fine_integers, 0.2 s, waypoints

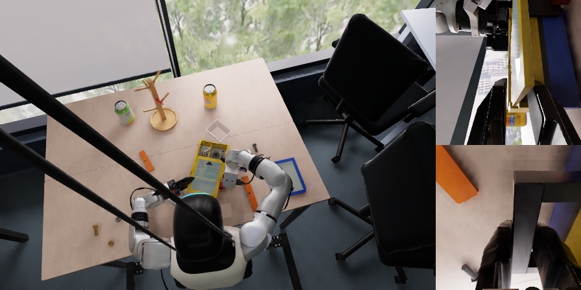R 316 -127 34, 14 -5 -99, 32 95 0, 16. L 276 43 67, 36 -93 -1, -1 1 -100, 16. Camera -87 -39 1041, 46 -3 -89, -11 -99 -2
31555,-12690,3386,4931,29571,-417,1606,27571,4320,6676,-3875,20354,-20192,1631

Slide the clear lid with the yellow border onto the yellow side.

31270,-12492,3354,4836,29722,-337,0,26654,6796,6808,-3808,20403,-20245,1644
